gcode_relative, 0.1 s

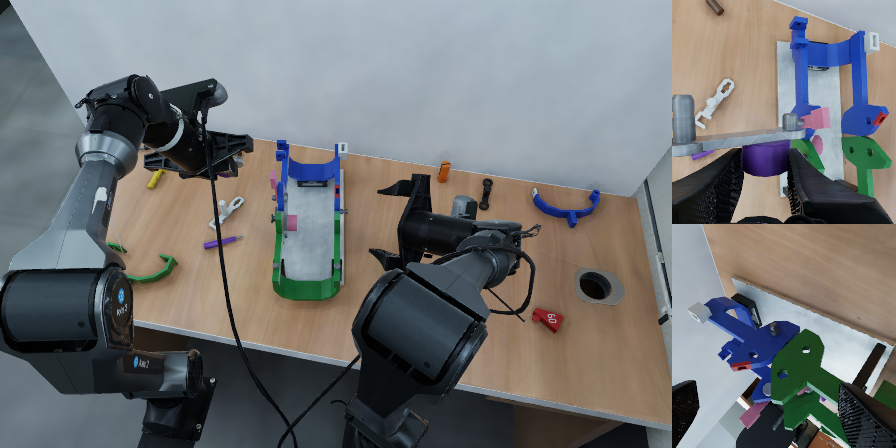R 296 -104 139, 46 66 -59, -79 -1 -62, 90. L 298 153 204, 38 -23 -90, 16 -94 31, 29. Camera -178 -117 807, 56 11 -82, 20 -98 1

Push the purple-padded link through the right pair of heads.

T1 G91 G1 X0.0 Y-0.4 Z-0.1 A0.0 B0.0 C0.0 S90.7
T2 G91 G1 X3.7 Y-4.3 Z2.3 A1.7 B-0.7 C-3.4 S0.0
